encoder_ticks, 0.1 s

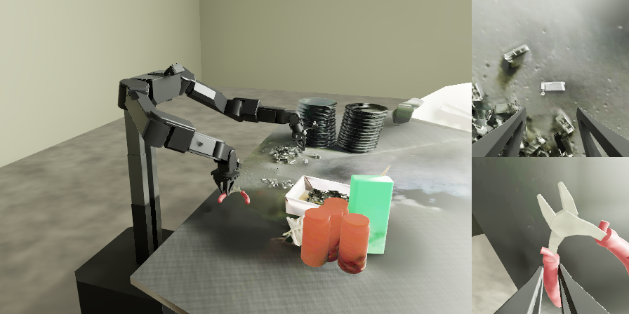R joints -79 46 106 -88 -68 29 61, 427 -240 74, 0 2 -100, 97 -23 0, 18. L joints 53 -34 -41 51 51 14 -70, 610 408 85, 33 6 -94, 18 -98 0, 63. Camera 994 -1665 787, -32 88 -34, 94 34 0
1154,2571,3259,1047,1274,2373,2738,18,2652,1659,1587,2630,2625,2203,1253,63

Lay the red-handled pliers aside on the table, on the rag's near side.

1144,2599,3262,1093,1287,2418,2720,0,2652,1659,1587,2630,2625,2203,1253,64
